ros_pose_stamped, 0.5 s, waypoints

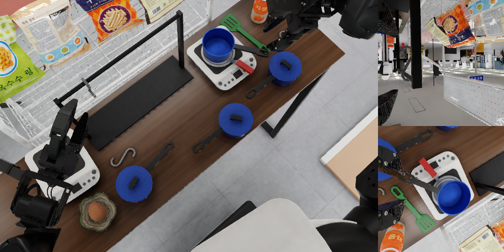R 443 -482 152, 35 20 -92, 82 -54 19, 41. L 571 20 263, 53 -85 2, -3 0 100, 89. Camera 174 47 1040, 24 -21 -95, -66 -75 0
right_pose: {position: {x: 0.4432, y: -0.4822, z: 0.1516}, orientation: {x: -0.854, y: -0.478, z: -0.205, w: 0.001}}
right_gripper: {position: 0.0411}
left_pose: {position: {x: 0.5713, y: 0.0195, z: 0.2628}, orientation: {x: 0.676, y: 0.183, z: 0.206, w: 0.684}}
left_gripper: {position: 0.0895}

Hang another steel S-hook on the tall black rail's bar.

right_pose: {position: {x: 0.4366, y: -0.5085, z: 0.1515}, orientation: {x: -0.713, y: -0.690, z: -0.082, w: -0.088}}
right_gripper: {position: 0.0437}
left_pose: {position: {x: 0.5711, y: 0.0196, z: 0.2628}, orientation: {x: 0.676, y: 0.183, z: 0.205, w: 0.684}}
